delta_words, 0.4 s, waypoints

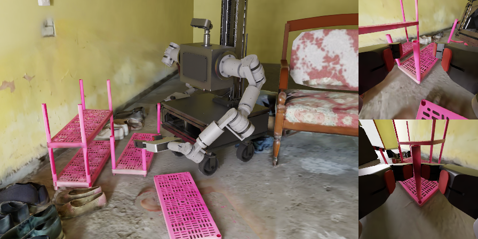R -162 793 2370, -70 24 -68, -68 7 73, 3. L -207 788 1774, -54 26 80, 84 9 54, 106. Camera 1042, 0 34 94, 100 0 0

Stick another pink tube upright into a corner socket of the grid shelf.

R right 1 down 4 away 1 tipaway 0 close 3 L right 1 down 4 tipaway 0 close 1
